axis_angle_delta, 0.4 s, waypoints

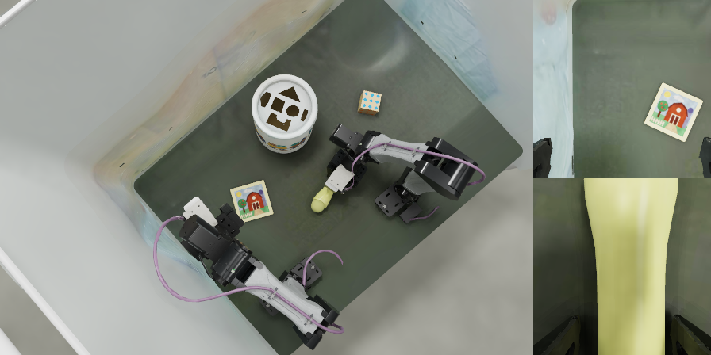R 154 -91 18, -12 50 -86, 97 25 1, 53. L 280 278 312, 47 2 -88, 2 -100 -1, 90. Camera 182 172 1480, 8 -7 -99, -64 -77 0

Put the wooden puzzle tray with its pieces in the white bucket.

right position: -0.8 0.1 0.1; rotation: 0.65 0.69 0.31 2.0; gripper: 5.4
